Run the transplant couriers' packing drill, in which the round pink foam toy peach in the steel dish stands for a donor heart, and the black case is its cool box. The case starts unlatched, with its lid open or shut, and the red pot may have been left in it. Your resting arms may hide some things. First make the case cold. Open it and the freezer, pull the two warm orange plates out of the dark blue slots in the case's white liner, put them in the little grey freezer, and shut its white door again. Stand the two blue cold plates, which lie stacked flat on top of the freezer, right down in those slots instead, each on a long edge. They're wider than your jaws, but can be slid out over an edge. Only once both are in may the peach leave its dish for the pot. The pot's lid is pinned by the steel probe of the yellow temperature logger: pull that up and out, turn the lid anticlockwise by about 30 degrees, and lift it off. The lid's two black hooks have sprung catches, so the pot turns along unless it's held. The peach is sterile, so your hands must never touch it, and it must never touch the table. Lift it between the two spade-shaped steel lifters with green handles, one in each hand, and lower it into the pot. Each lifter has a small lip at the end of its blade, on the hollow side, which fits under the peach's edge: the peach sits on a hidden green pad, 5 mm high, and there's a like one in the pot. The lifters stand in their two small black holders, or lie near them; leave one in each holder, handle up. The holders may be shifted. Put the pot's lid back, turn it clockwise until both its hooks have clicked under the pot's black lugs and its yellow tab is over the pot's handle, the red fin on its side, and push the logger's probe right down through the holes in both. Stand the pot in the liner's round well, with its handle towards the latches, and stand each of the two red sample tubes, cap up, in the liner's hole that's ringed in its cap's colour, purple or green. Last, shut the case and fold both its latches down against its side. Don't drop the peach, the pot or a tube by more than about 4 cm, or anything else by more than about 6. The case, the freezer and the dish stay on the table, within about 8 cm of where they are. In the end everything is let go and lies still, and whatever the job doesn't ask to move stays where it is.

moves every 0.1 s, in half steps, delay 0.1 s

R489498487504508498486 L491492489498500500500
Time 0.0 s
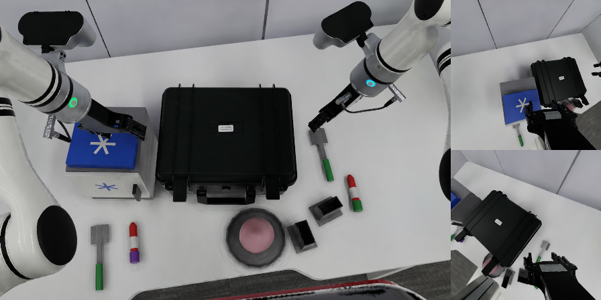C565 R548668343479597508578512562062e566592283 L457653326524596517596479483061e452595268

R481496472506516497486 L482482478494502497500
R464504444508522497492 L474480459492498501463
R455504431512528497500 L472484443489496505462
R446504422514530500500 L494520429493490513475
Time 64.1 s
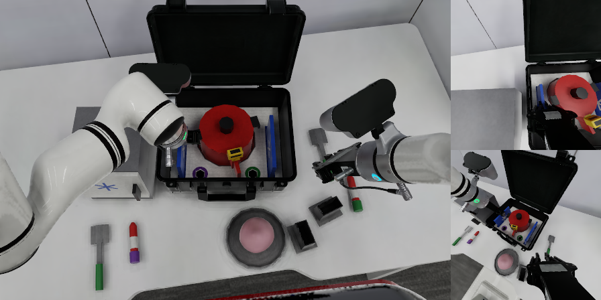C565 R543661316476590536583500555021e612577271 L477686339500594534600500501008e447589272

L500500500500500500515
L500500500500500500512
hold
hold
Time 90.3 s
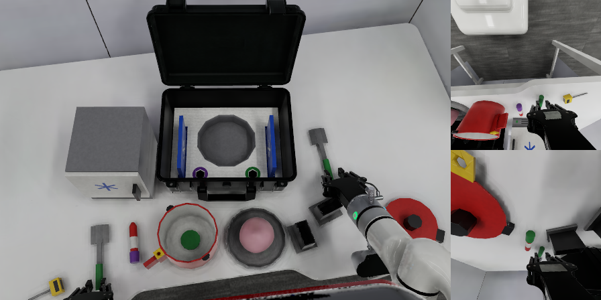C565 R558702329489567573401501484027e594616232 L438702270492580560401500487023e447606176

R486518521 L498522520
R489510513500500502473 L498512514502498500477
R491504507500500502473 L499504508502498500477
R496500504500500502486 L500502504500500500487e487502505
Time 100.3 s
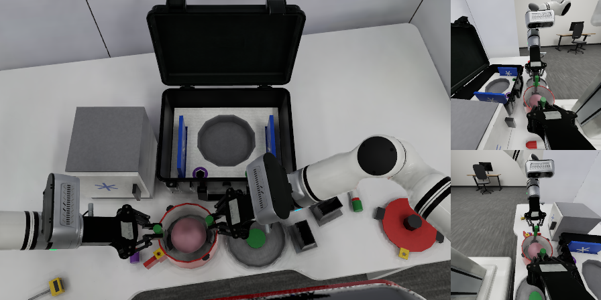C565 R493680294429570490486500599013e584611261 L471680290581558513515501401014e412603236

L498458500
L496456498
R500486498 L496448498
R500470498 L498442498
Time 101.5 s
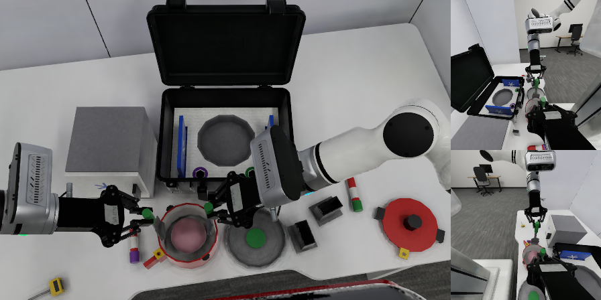C565 R494659294429570490487500599013e591605266 L470656291580558513515501401014e402596229

R515480508504500496490 L520500500498498498490
R532486520507502495490 L538500500
R561486535507504489490 L568500499500496498490
R580482545510506485490 L586500501502494498490
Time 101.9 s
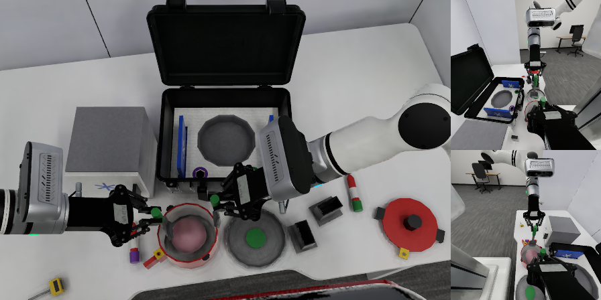C565 R498654297431572493487497599013e595602267 L476656291580558514516500401014e404598228

R597478555514506481490 L608500502502494496490
R608476560514508481490e542466501 L618504505500492496490
R611488552510522481490e547480477 L624508504502492496490e558550504
R607504534508534483490 L624510506504494496490e568554507
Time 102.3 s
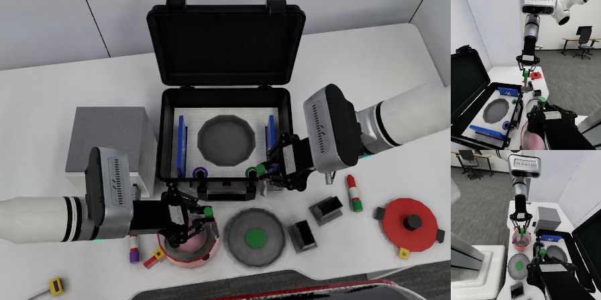C565 R518650308440580505494490599013e603596266 L497657292580557519523500403014e410604228

R593520510505554492490 L626516504502494496490
R581532499502572502490 L624518506502494498490
R570540484501574510490 L618516505504494498490
R564540481504574515490 L610516504502494498490
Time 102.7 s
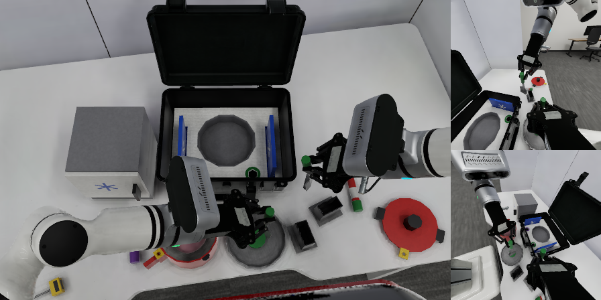C565 R536653312451582530535487593013e611599248 L522661293580556524528500404014e424613231

R563540479506574521490 L588520504
R562538481505574527490 L572518504502496498490
R558540482505568529490 L540522502
R552540484507562529490e399502354 L520522498e496492520
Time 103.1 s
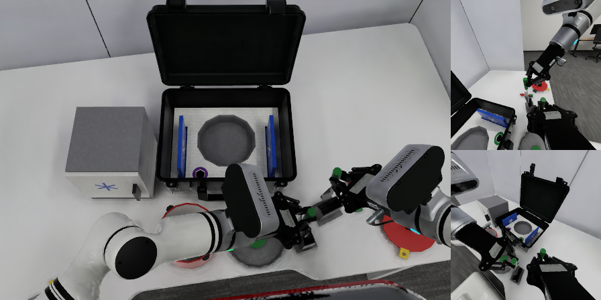C565 R549661309462573557578492562013e604608216 L538666294579555527531501405014e436617233

R534538488504538519490e435496416 L504516500e479486526
R515534494501516508490 L498504502
R504514500
hold
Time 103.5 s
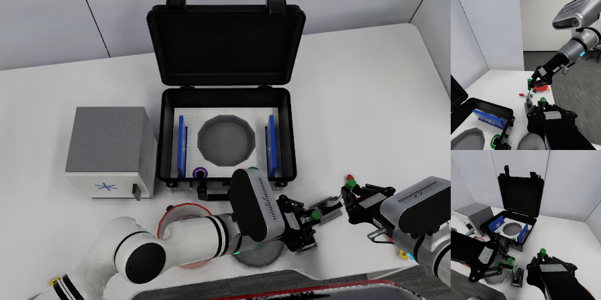C565 R555668307468568567590499544013e593608200 L539669293579555527532501405014e435616235

hold
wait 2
R500502496502500502490 L500502500498502502490
R501506492504498502490 L500506498498502504490
R503508490 L498506500
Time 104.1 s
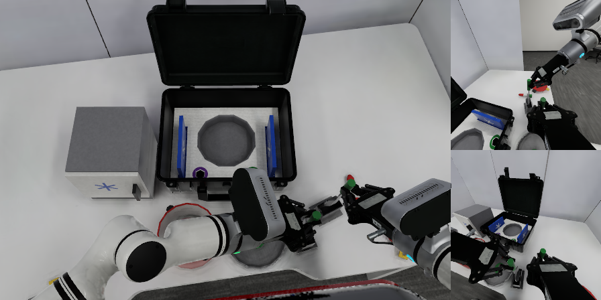C565 R554668307467566568590500544013e593608199 L539669293579556526531500405014e435615236

R504504496 Le495496510
R500508500 L502506500e493492513
R500516500 L500512500
R498520500 L498514500
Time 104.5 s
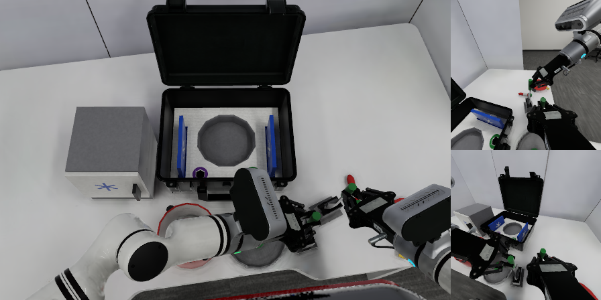C565 R555670306467566568590500544013e594607198 L539670293578556526531500405014e434615238

R498514502 L500512500
R498514502 L500512500e494492517
R498516502 L502514500e494490519
R498520502 L498516504
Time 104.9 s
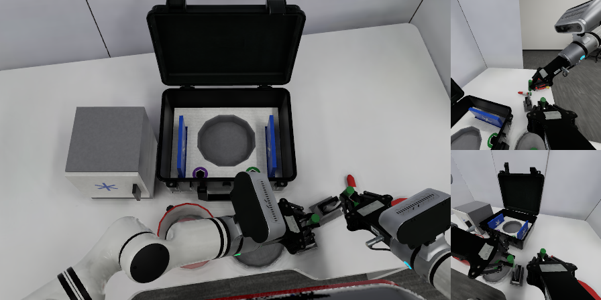C565 R555674306467566568590499544013e594607199 L539673293578556526531500405014e434614239

R498518502 L500516502
R498518502 L502516500
R498518502 L504516498
R498518502 L504518498e500492516
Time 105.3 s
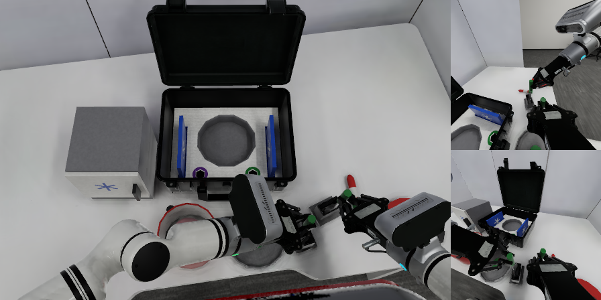C565 R555678306467566568590500544013e595607199 L539676294578557526531501405014e434613241

R498510502 L504510498e496490520
L498510502
L498516502
L500514500
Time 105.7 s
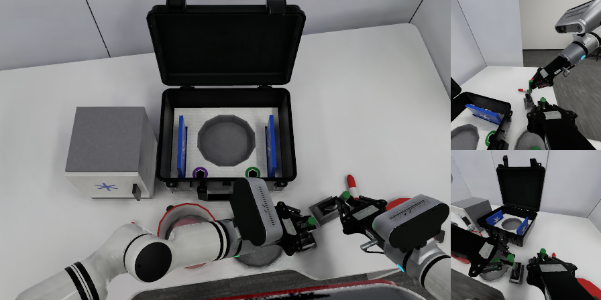C565 R555680306467566568590500544013e595608200 L539679293578557526531501405014e434612243

L504502498
L502502496e499496508
L502502496
hold
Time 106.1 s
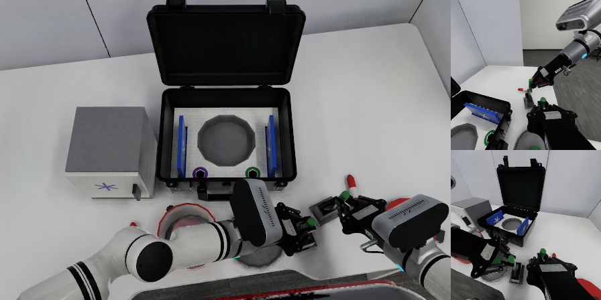C565 R555680306467566568590500544013e595608200 L539680293578556526531500405014e434612244

hold
hold
R500500500500500500524 L498502500500500502523
R500500500500500500524 L498502500500500502523
R500500500498500500518 L498502498500502500518
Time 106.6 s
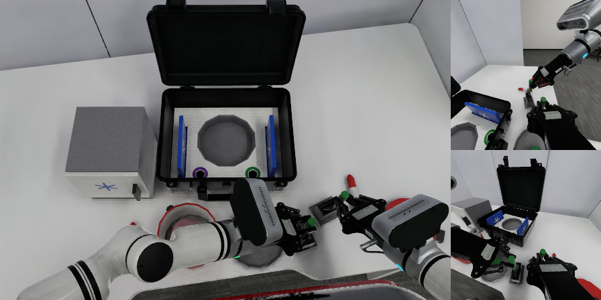C565 R555680306467566568590500544025e595608200 L539680294578557526532500405024e434612244

L502500498
hold
hold
hold
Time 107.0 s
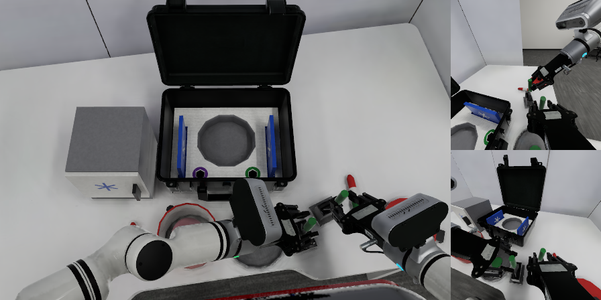C565 R555680306467566567590500544035e595608200 L539680293578557525531500405035e433611244

R507488491 L487488494
R513476477 L471478491
R538480464495492493511 L441478485502498502489
R557488458489484487511 L422478479502494502489
R583514475484470478507 L396494478502490504493
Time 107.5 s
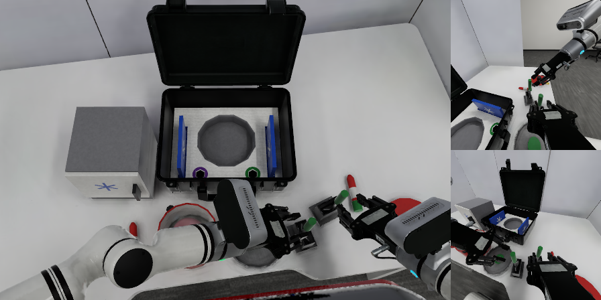C565 R559675301466568565588499547042e601602200 L532675291578556527532500405029e425609241

R592536490481460474500 L380508479502486504500
R606542504481454472500 L373514480502482504500
R608536508481454476500 L376512478500482502500e441470417
R614530521484460478500 L376512478498482502500e461482395
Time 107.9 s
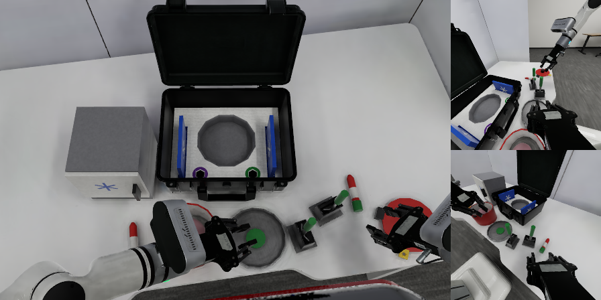C565 R575683297461582543569495572046e622589218 L508676287574558535540504409025e410604227

R599530517484460484500 L378512476496480500500
R572528504483466490500 L380514473498482500500
R554522506485472494500 L378518471494482499500
R536518504490480497500 L388524472494484501500
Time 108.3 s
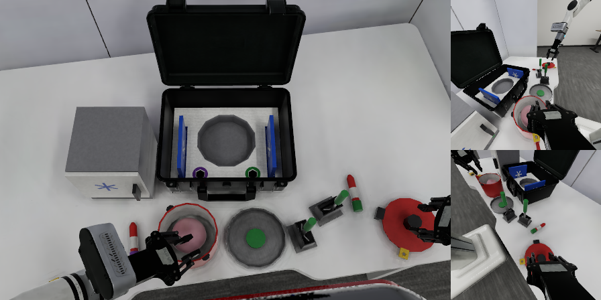C565 R595690298462590522544497590046e626585235 L483678283569558543550505414025e406601207

R521510508494488499500 L401530471494486503500
R508506501496494500500 L422534473492488503500
L440538475490490503500e514506483
L464528482492494501500e513510491
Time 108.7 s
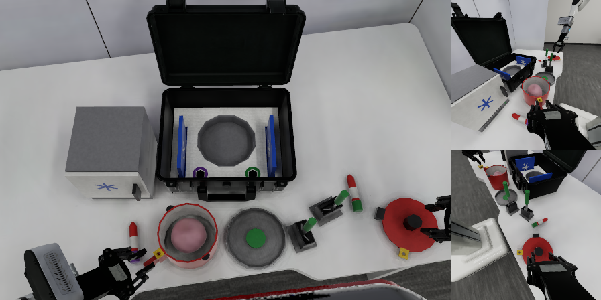C565 R599692299462591515537500593046e623587243 L463685278563562547558503418025e407599198

L479522488494498501500
L490510495
hold
hold
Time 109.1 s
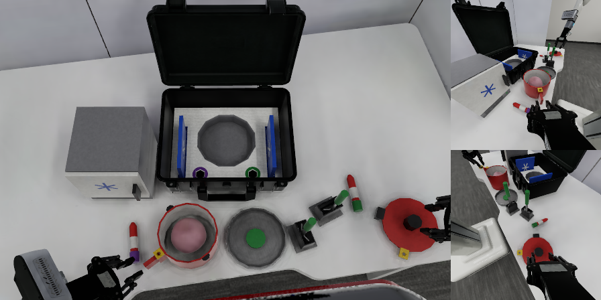C565 R599692299462591515537500593046e623587243 L459689275561565545559500419025e409600197

hold
R496514504 L511508505500498500500
R489530505500502500500 L521516510500496500500
R485538506 L531524513500496498500
R483542508 L530526517500496498500
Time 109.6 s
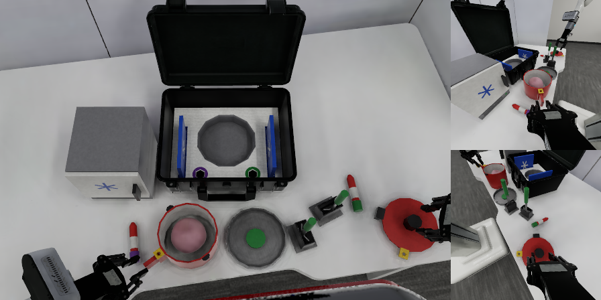C565 R598696300462591516538500593046e622589244 L461691277561564546560500420025e410602198

R483534508 L525522515
R483526504 L519516512
R494514503500502500460 L510510505500500500475
R498506500500502500460 L506502501500500500475
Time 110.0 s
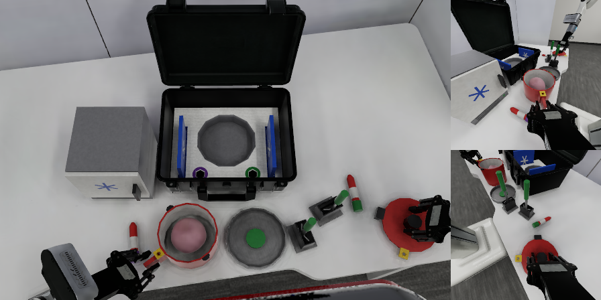C565 R595702301462591516538500592039e618594246 L466695280561564547562500421019e413606201

R502502500500500500468 L502500500500500500488
R502502500500500500473 L500500500500500502493
R502502500500500500473 L500500500500500502493
R502500500500500498473 L500502500500500500493
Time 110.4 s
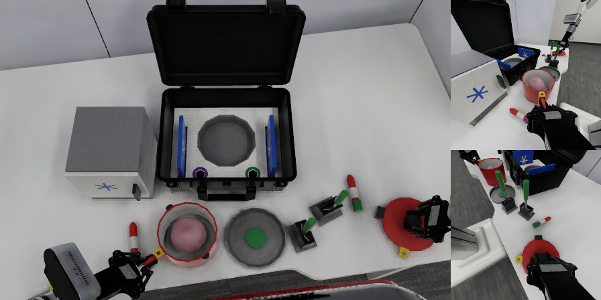C565 R595702301462591516539500592028e618594246 L466695280560564547562500421008e413606201

R502482500
R504462498
R495446489500498500490
R482440478500496502490
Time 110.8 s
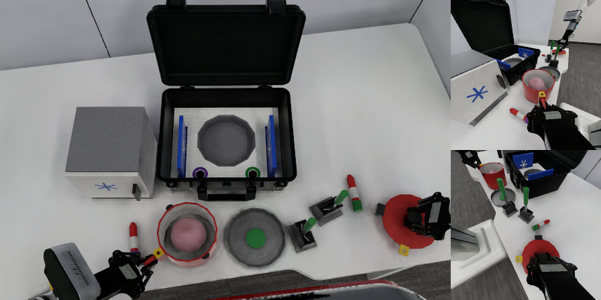C565 R593697301462591516539500592028e620591244 L466695280561564547562500421008e413606201

R458430463499494506490
R443424455497494508490
R431418454499492508490
R426416456499494506490
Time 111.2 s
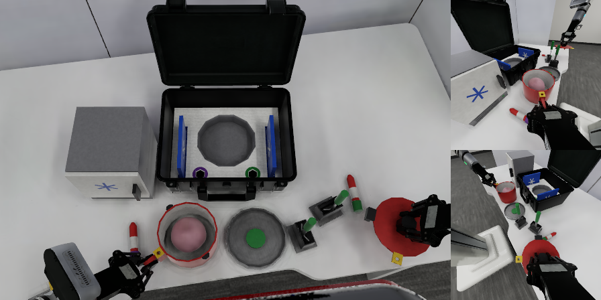C565 R581682294456589513536504593028e626582238 L466695280561564547562500421008e413606201

R420420463501496506490
R414424474505494507490e510476483
R401440485506496505490e502496504
R391456488504498500490
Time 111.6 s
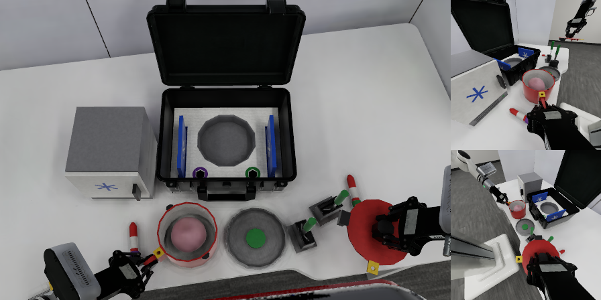C565 R563666288451586513535505594028e629576235 L466695280561564547562500421008e413606201

R379470503508498497490
R372480512509498493490
R364492511507494493490
R360496515509494493490e394602603
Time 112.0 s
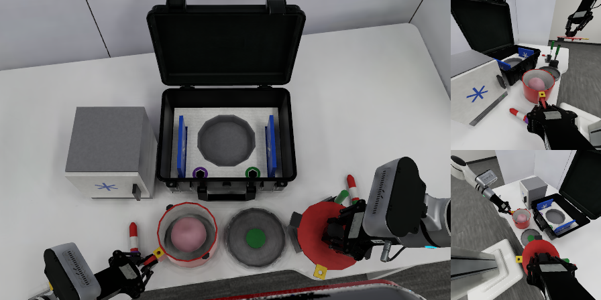C565 R540662287455588515538504592028e622584248 L466695280561564547562500421008e413606201

R358508513505496494490e371596592
R356516510502496498490
R360524511500496498490
R364528511500498498490
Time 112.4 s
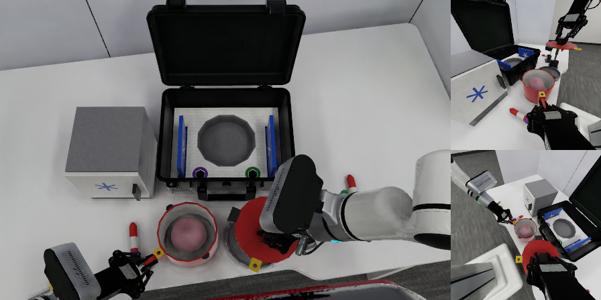C565 R514666290460590517538500592028e599600265 L466695280561564547562500421008e413606201

R372530510500498498490
R381532507498498498490
R401528505
R417522503500498498490
